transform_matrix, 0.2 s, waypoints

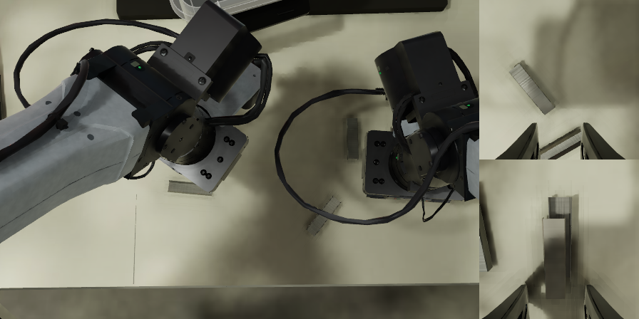R 214 -172 16, 16 -2 -99, -6 -100 1, 40. L 231 43 56, 19 -18 -97, -59 -81 3, 31. Camera 10 17 713, 30 -1 -95, 1 -100 2
right matrix: 0.985 -0.064 0.161 0.214 -0.062 -0.998 -0.015 -0.172 0.162 0.005 -0.987 0.016; gripper: 0.040
left matrix: 0.786 -0.588 0.191 0.231 -0.562 -0.808 -0.177 0.043 0.259 0.031 -0.965 0.056; gripper: 0.031

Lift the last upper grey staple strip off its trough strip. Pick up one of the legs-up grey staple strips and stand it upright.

right matrix: 0.987 -0.064 0.146 0.215 -0.062 -0.998 -0.016 -0.171 0.147 0.007 -0.989 0.015
left matrix: 0.619 -0.772 0.146 0.217 -0.734 -0.634 -0.243 0.047 0.280 0.043 -0.959 0.059
